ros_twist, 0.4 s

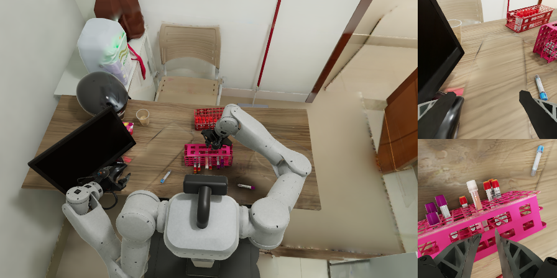R 397 0 152, -7 31 -95, 23 93 29, 22. L 254 400 147, 75 -32 -58, -38 -92 0, 82. Camera -170 -21 1263, 49 2 -87, 7 -100 1

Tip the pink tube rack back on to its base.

right_twist: {linear: {x: 0.000, y: 0.013, z: -0.009}, angular: {x: -0.55, y: -0.03, z: 0.63}}
right_gripper: {position: 0.022}
left_twist: {linear: {x: 0.000, y: 0.000, z: 0.000}, angular: {x: 0.00, y: 0.00, z: 0.00}}
left_gripper: {position: 0.082}
